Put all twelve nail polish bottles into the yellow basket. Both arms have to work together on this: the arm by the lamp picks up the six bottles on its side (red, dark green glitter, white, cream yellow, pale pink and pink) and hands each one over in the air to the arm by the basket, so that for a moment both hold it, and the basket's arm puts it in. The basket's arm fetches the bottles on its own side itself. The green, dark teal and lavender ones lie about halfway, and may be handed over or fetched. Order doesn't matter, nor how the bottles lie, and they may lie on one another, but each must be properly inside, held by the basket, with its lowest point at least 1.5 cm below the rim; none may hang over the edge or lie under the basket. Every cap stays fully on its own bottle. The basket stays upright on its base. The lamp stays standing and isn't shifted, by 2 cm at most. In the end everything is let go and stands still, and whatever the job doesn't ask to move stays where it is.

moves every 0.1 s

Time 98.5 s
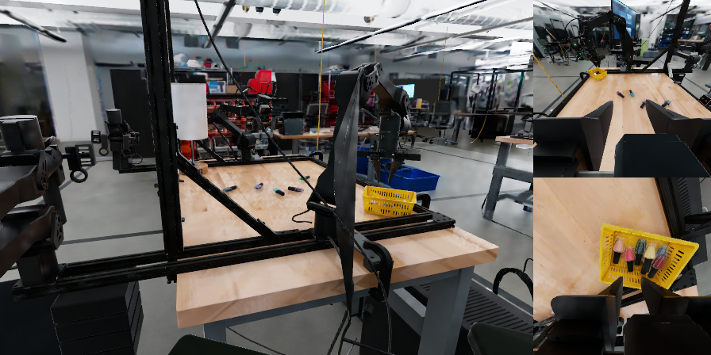C517 R590562457494598483598502480025 L505533569526525407404500473045

R449492542504472500500
R448495542503473501500
R448499543503473501500
R448499544504473500500
R447502543503473501500
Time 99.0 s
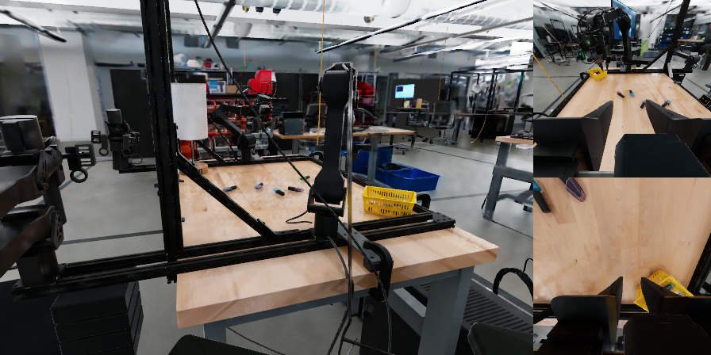C517 R563561478500599488596503528025 L505533569526525407404500473045

R447504544503474501500
R447507544503473501500
R447509544503473501500
R451511541503473501500
R453514539503474502500
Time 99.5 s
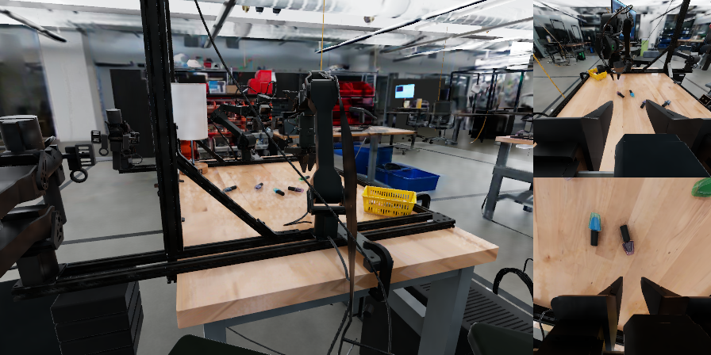C517 R537565498502600493573503568025 L505533569526525407404500473045

R463516531503478501500
R471517525502481501500
R484515514501488501500
R492512507501493501500
R498508502
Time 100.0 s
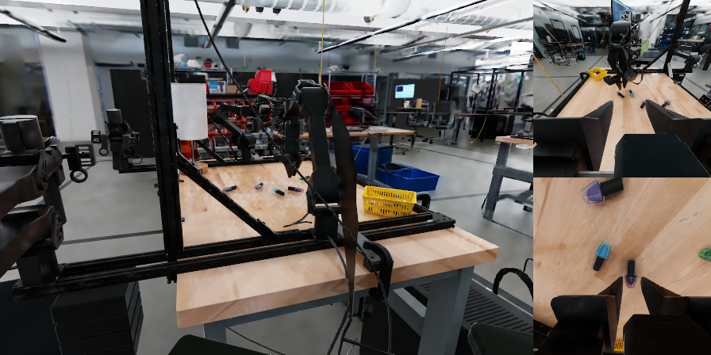C517 R526572506500600496555503583025 L505533569526525407404500473045

R499503501
hold
hold
hold
R502510500500500500513
R503520500500500500513
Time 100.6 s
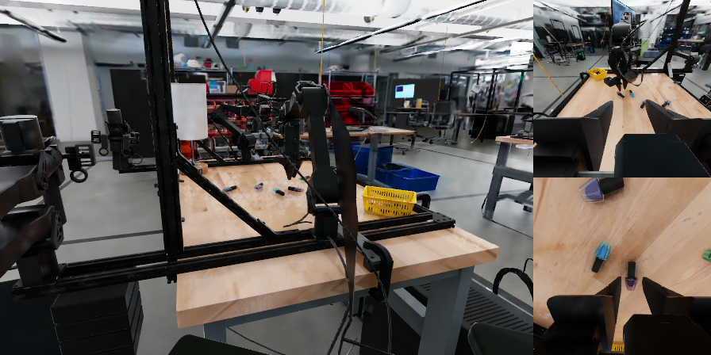C517 R526575506500600496555503584032 L505533569526525407404500473045

R503528499499500500509
R502530500
R501522500
R501515500
R500505501
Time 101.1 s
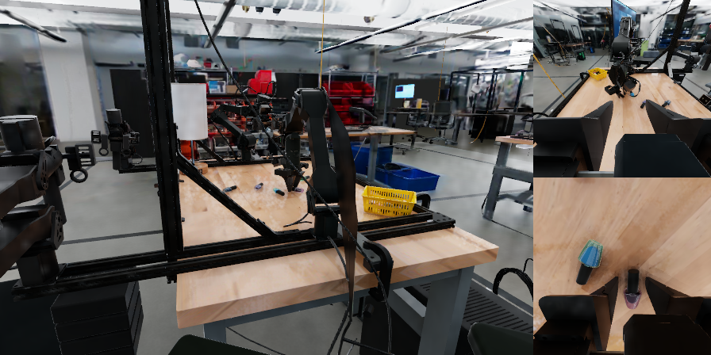C517 R527586506500600496555503584037 L505533569526525407404500473045

R499502499
hold
hold
hold
hold
R499500500500500499462
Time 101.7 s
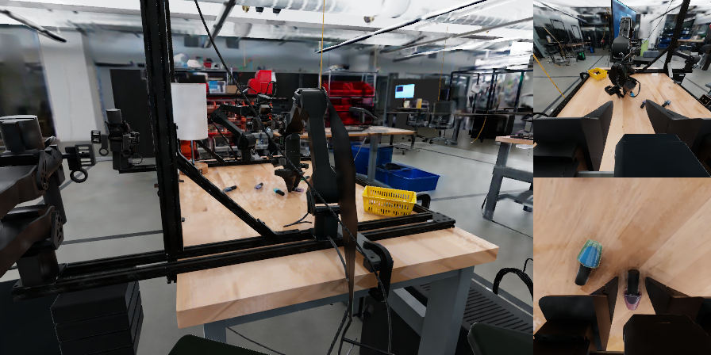C517 R527586506500600496555503584031 L505533569526525407404500473045

R499501500500500500462
R501500501500501500475
R501499501500501500485
R501493500500500500485
R501486500500500500485
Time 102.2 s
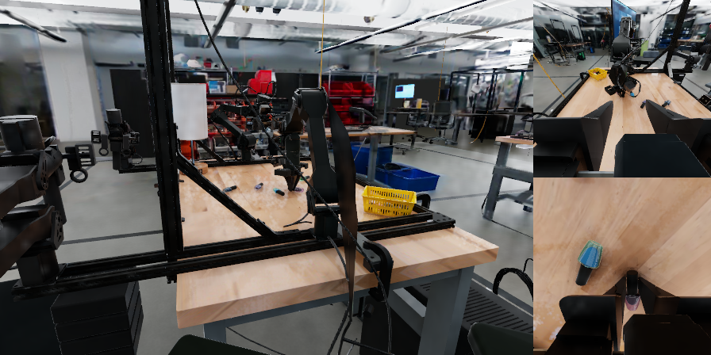C517 R527585506501600496555503584016 L505533569526525407404500473045

R503474498
R505465496
R507470496
R506481497
R503492499
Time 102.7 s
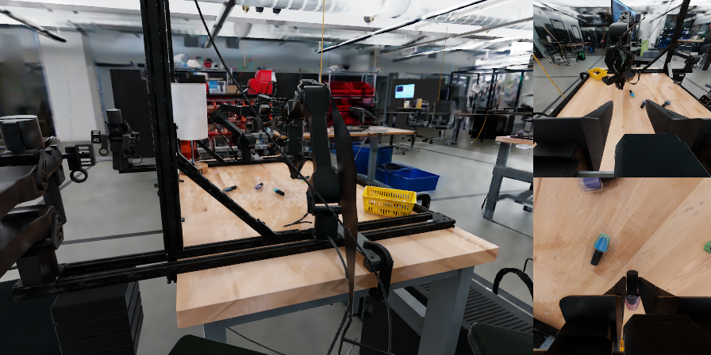C517 R529573504501600495555504583016 L505533569526525407404500473045

R502497500
hold
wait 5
R505495497501502500490
R507492494501505500490
R520488485500512500490
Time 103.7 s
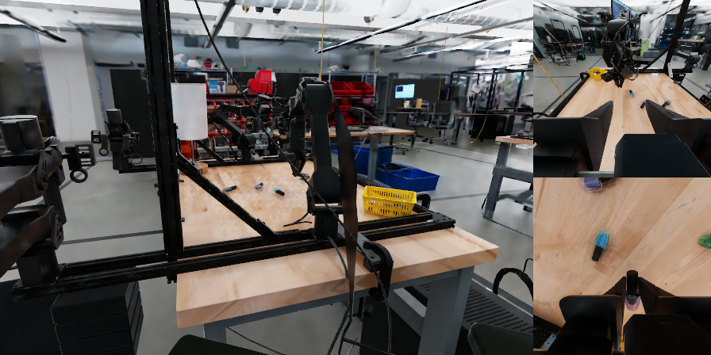C517 R532570503500600497559502581016 L505533569526525407404500473045

R529485478499517500490
R543482469500524500490
R551483464500528500490
R557486460500531500490
R557489460500531500490
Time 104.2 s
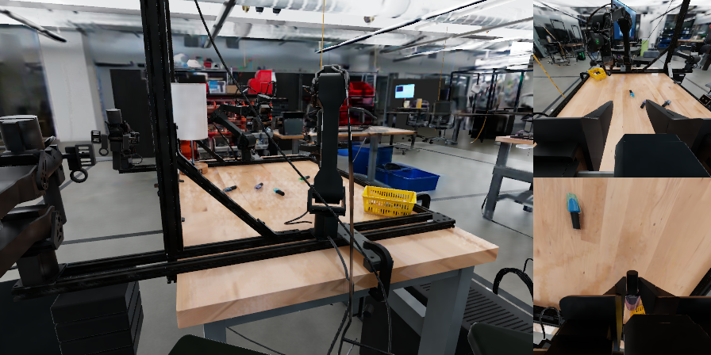C517 R556561488500600497588502548016 L505533569526525407404500473045

R557492460500532500490
R558494460500532500490
R558498460500533500490
R557501460500533500490
R555507463500533500490
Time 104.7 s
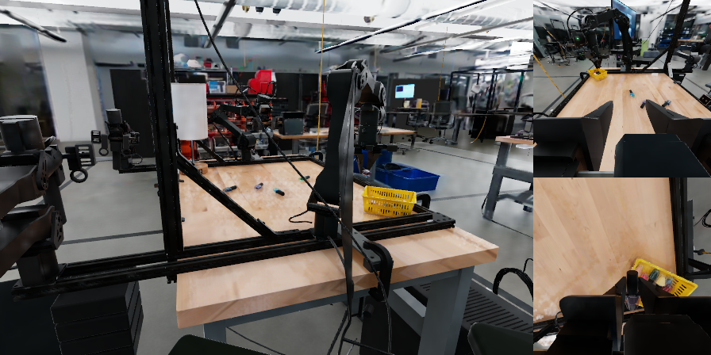C517 R585559469499600498600501492016 L505533569526525407404500473045

R552511465500533500490
R539519473500528500490
R528524481500522500490
R512531492500511501490
R504533497500504501490
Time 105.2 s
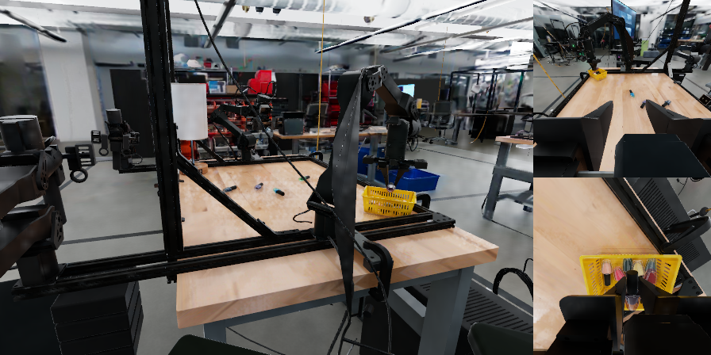C517 R600570459499600497590500457016 L505533569526525407404500473045

R499527500
R500519500
R499510500
R499504500
hold
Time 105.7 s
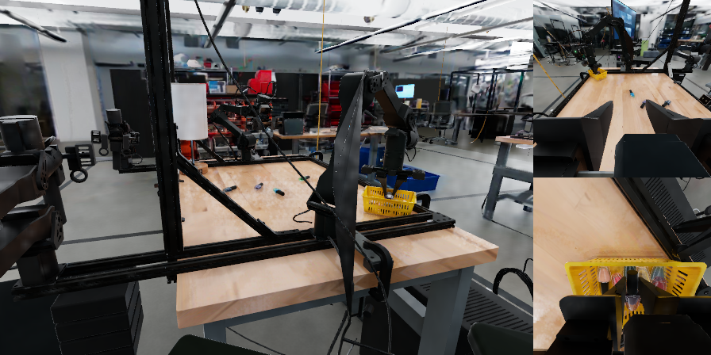C517 R600576460499600498590500457016 L505533569526525407404500473045

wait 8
R500500500500500500514
R500500499500500500509
R500500501500500500507
hold
R500494500
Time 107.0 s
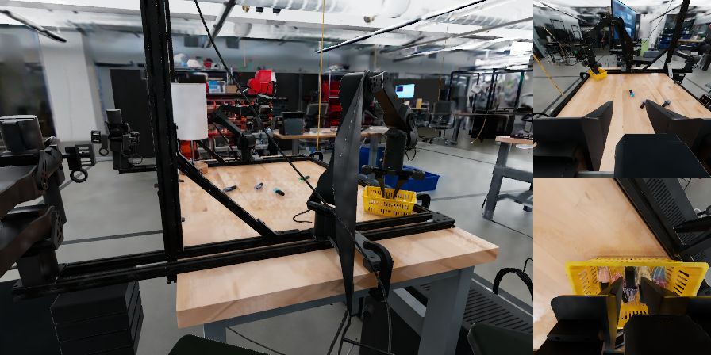C517 R600576460498600497590501457025 L505533569526525407404500473045

R500487499
R498477501500499499500
R496471502500498499500
R481472510501492500500
R466477516500486500500
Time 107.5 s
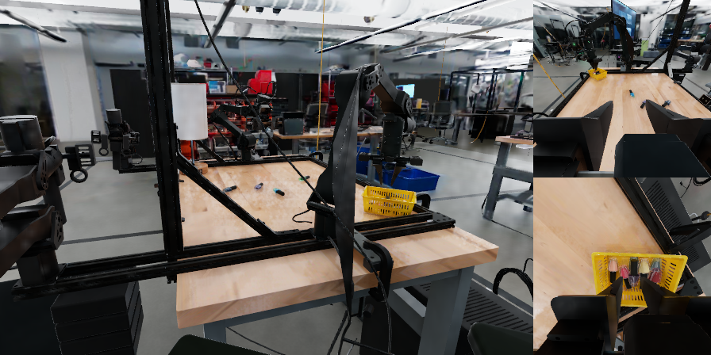C517 R595565462499600498593500463025 L505533569526525407404500473045

R447484523500482500500
R437489527500480500500
R432494529500479500500
R432497530500480500500
R432500530500480500500
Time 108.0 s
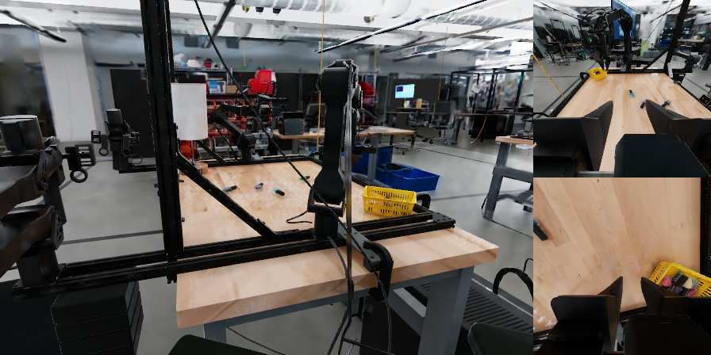C517 R563561475500600497600500498025 L505533569526525407404500473045

R432502530500481500500
R432506530500481500500
R433508530500480500500
R434512529500480500500
R437514528500480500500
